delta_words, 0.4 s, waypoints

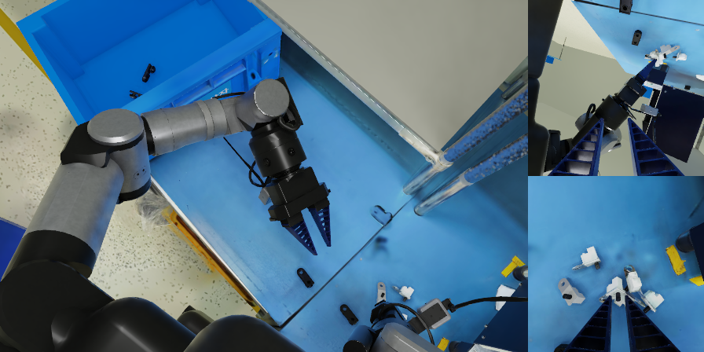R 280 975 -55, 38 90 21, 53 -3 -85, 19. L 103 834 89, 39 35 -85, 80 33 50, 32. Camera 1012, 0 97 26, 100 0 0

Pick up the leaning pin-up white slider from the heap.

R down 3 tipaway 0 close 19 L right 0 tipaway 0 close 1
